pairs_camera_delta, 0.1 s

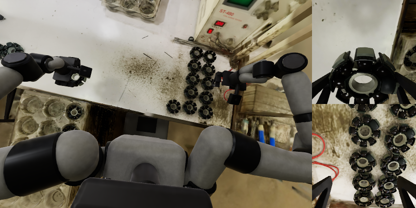R 328 -92 615, -9 14 99, -99 -15 -6, 89. L -381 -129 592, -7 16 98, -14 98 -17, 83. Base. Camera 742, 8 -14 -99

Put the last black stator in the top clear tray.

R: position x=+0 y=+0 z=+0 rotation rx=+0.0 ry=+0.0 rz=-0.1 grip=+1 | L: position x=-47 y=+32 z=-10 rotation rx=+0.2 ry=+0.0 rz=+0.0 grip=-41 | base forward=+0 left=+0 turn_left=+0.0
